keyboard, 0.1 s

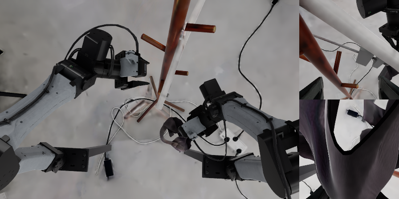R 156 853 40, -41 87 -28, -56 0 83, 34. L -15 671 202, 85 53 5, 1 8 -100, 62. Camera 1833, 0 98 17, 100 0 0

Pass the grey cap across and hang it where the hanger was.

R> a5 r9 s5 q2 l1 x34 L> a4 f9 s6 i1 e2 l1
